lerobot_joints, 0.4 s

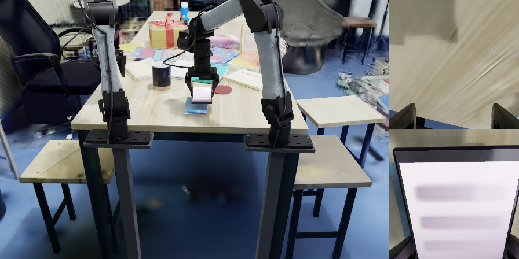R joints 47 107 78 -62 1 46, 232 -6 65, 0 -1 -100, 1 -100 1, 72. L joints 19 110 88 -82 8 -15, 293 329 100, -18 -21 -96, 58 -81 7, 63. Camera -930 -32 580, 87 4 -50, 5 -100 0
{"right_j1.pos": 47.1, "right_j2.pos": 106.6, "right_j3.pos": 78.1, "right_j4.pos": -62.0, "right_j5.pos": 0.6, "right_j6.pos": 46.2, "right_grip.pos": 73, "left_j1.pos": 19.4, "left_j2.pos": 109.9, "left_j3.pos": 88.5, "left_j4.pos": -82.4, "left_j5.pos": 8.0, "left_j6.pos": -15.1, "left_grip.pos": 64}

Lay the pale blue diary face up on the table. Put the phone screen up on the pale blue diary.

{"right_j1.pos": 48.4, "right_j2.pos": 109.7, "right_j3.pos": 78.8, "right_j4.pos": -59.2, "right_j5.pos": 0.9, "right_j6.pos": 48.8, "right_grip.pos": 59, "left_j1.pos": 28.4, "left_j2.pos": 116.3, "left_j3.pos": 96.6, "left_j4.pos": -83.9, "left_j5.pos": 9.0, "left_j6.pos": -9.6, "left_grip.pos": 55}
